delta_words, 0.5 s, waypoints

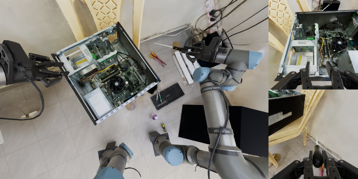R 381 542 344, -63 60 50, 45 -25 86, 27. L -259 456 157, 53 77 37, 57 0 -82, 44. Camera 1180, 12 98 15, 99 -12 0

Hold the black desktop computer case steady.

R right 11 down 202 away 61 tipnear 10 cw 2 tipleft 2 close 27 L right 0 close 1
